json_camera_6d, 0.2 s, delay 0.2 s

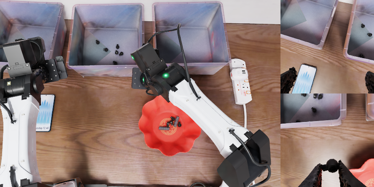R 3 -53 788, -28 -8 96, 96 4 28, 20. L -302 -86 738, -14 -31 94, 98 -19 8, 89. Camera 914, 1 -35 -94
{"right": {"position": [0.003, -0.053, 0.788], "rotation": [0.060, -0.996, -0.063, 0.959, 0.040, 0.282], "gripper": 0.020}, "left": {"position": [-0.302, -0.086, 0.738], "rotation": [-0.156, -0.931, -0.330, 0.977, -0.194, 0.084], "gripper": 0.089}}

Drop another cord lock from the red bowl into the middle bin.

{"right": {"position": [-0.022, -0.118, 0.799], "rotation": [-0.071, -0.973, -0.220, 0.944, -0.136, 0.300], "gripper": 0.000}, "left": {"position": [-0.302, -0.086, 0.738], "rotation": [-0.155, -0.932, -0.329, 0.978, -0.193, 0.085], "gripper": 0.089}}
